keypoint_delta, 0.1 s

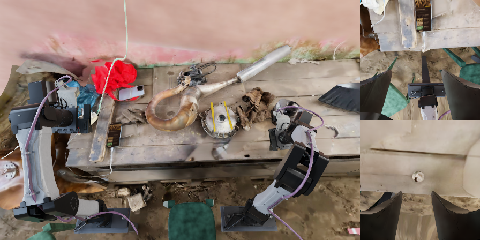R 443 936 390, -6 95 32, 99 3 11, 51. L -391 668 361, 1 88 48, 100 0 -2, 87. Camera 981, -2 86 51, 100 2 0

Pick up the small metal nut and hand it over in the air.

R498513522502505487511502486 L500500500500500500500500500
